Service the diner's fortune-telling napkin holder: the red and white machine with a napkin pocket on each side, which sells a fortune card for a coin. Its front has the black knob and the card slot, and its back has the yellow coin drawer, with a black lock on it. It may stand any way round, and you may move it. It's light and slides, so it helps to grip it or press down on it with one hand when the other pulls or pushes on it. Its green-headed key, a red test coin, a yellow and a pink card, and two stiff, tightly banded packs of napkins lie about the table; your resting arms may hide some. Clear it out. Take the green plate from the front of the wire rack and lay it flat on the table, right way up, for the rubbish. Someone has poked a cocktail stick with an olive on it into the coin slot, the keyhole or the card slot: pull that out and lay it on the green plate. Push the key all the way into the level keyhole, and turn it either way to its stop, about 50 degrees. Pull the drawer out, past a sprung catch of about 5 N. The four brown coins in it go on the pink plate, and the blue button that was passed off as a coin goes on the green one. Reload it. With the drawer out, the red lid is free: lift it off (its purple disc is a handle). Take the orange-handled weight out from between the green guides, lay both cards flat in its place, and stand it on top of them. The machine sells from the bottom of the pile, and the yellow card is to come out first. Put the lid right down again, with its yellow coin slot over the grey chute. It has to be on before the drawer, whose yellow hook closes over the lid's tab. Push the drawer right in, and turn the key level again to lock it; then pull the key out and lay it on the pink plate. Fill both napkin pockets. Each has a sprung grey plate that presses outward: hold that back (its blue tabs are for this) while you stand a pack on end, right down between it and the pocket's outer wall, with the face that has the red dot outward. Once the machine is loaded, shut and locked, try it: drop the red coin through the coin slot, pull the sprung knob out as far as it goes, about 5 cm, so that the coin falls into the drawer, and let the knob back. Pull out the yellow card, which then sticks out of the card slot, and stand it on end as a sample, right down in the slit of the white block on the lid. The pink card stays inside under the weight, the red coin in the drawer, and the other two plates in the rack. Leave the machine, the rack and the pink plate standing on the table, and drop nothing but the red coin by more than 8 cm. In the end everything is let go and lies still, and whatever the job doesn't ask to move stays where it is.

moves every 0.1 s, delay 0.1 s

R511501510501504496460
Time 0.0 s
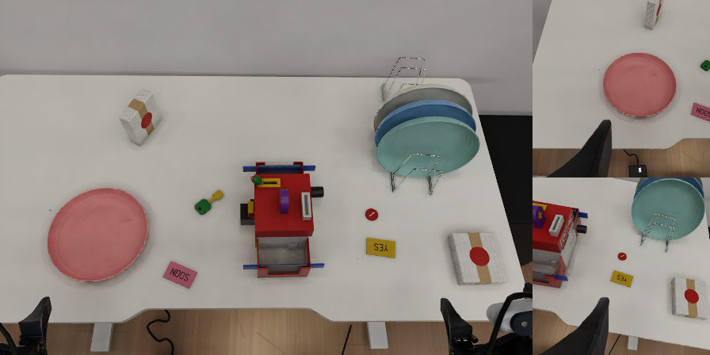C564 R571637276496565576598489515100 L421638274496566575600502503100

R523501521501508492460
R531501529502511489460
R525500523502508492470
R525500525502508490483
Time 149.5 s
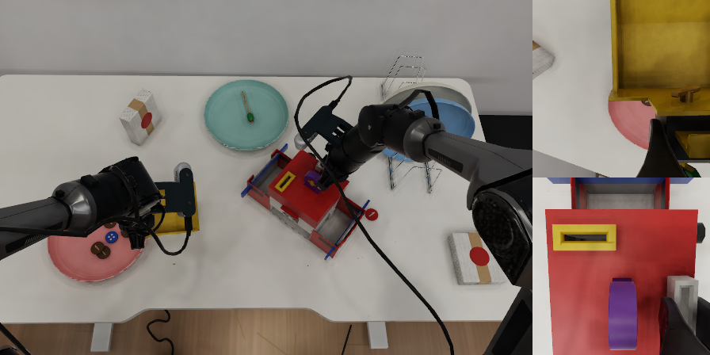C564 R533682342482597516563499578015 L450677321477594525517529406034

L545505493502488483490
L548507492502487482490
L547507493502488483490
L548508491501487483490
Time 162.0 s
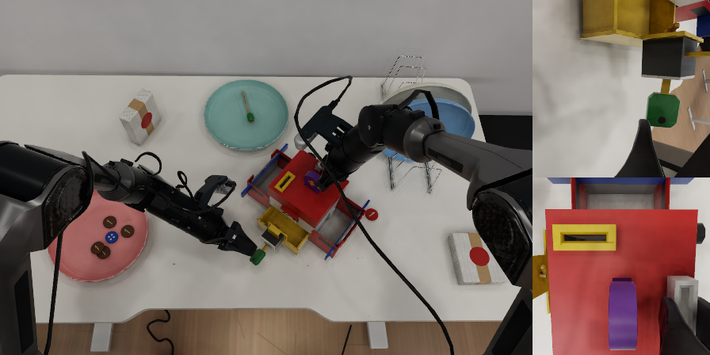C564 R533682342482597516563499578015 L497697309574562474551423460050

R500508500 L514515495
R500507500 L511511497
R499507500 L507507500
R499507500 L504504502
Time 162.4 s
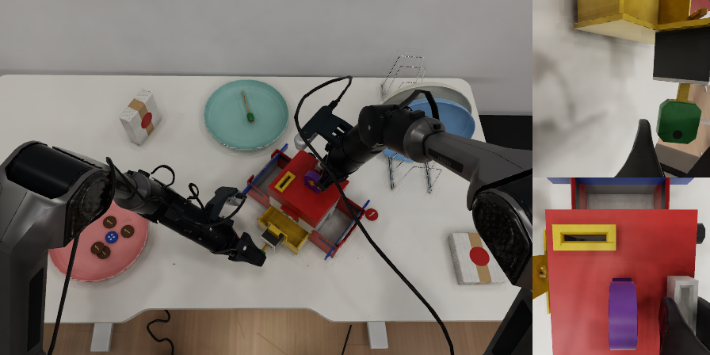C564 R533682342482597516563499578015 L501702306574562474551423461050

R500507500 L503503503
R500507500 L502502503
R500507500 L502501503502501501460
R499507500 L501501503501501501460
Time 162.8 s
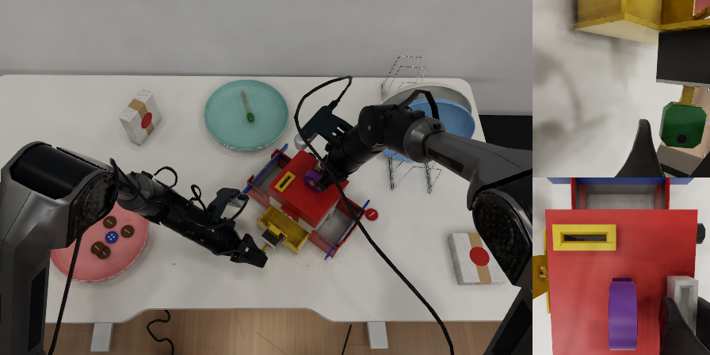C564 R533682342482597516563499578015 L501702306573563474551424460043

R499507500 L501500502501500500466
R500507500 L500501501500500500473
R500507500 L500501501500500500473
R499507500 L500501501500500500473
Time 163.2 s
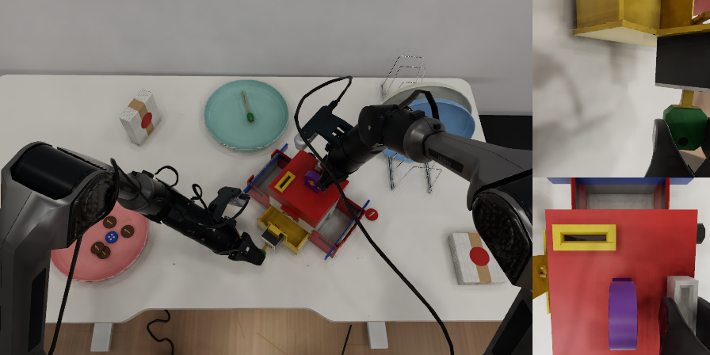C564 R533682342482597516563499578015 L502702307573563474551424459028

R500507500
R500507500
R499507500 L505499507
R499507500 L510498514
R499507500 L515497519499499500490
R500507500 L516496522
R500507500 L513497520
